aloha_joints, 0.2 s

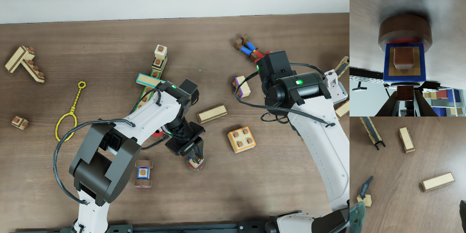R joints 10 86 78 -75 44 82, 293 -314 223, 20 -68 -71, -96 -27 -1, 85. L joints -37 119 84 -68 41 -72, 208 -41 76, -52 -44 -73, 65 -76 -1, 13. Camera 29 31 896, 35 -1 -94, -3 -100 0
[-0.651, 2.071, 1.466, -1.187, 0.720, -1.255, 0.13, 0.169, 1.501, 1.354, -1.311, 0.774, 1.436, 0.91]

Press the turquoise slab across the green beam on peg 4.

[-0.640, 2.092, 1.497, -1.187, 0.738, -1.243, 0.00, 0.169, 1.501, 1.354, -1.311, 0.774, 1.436, 0.91]
